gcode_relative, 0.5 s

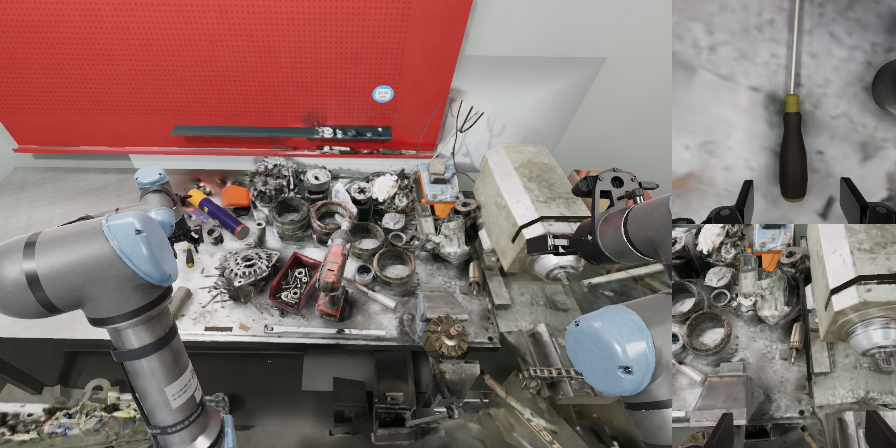R 375 -412 441, 51 -1 -86, 1 -100 1, 87. L 616 474 55, -1 0 -100, 38 -93 0, 62. Camera -52 -24 959, 67 3 -74, 5 -100 1

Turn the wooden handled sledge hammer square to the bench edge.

T2 G91 G1 X-0.3 Y0.0 Z-0.7
